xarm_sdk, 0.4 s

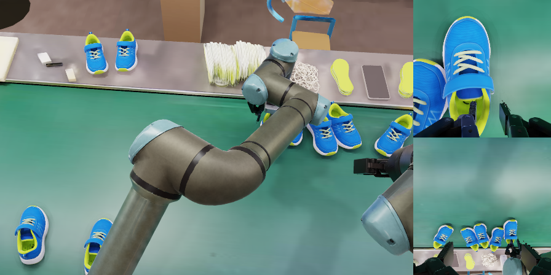R 370 -268 432, 46 2 -89, -1 100 2, 88. L 767 -62 60, 1 7 -100, 4 100 7, 33. Camera -109 51 1213, 56 5 -83, 9 -100 0
right.set_servo_cartesian([370.0, -268.2, 431.8, 178.8, 27.3, -179.7])
right.set_gripper_position(850)
left.set_servo_cartesian([766.8, -61.6, 59.5, 175.8, 0.2, 177.8])
left.set_gripper_position(322)

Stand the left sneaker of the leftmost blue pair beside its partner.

left.set_servo_cartesian([765.6, -61.3, 53.4, 175.8, 0.1, 177.9])
left.set_gripper_position(320)
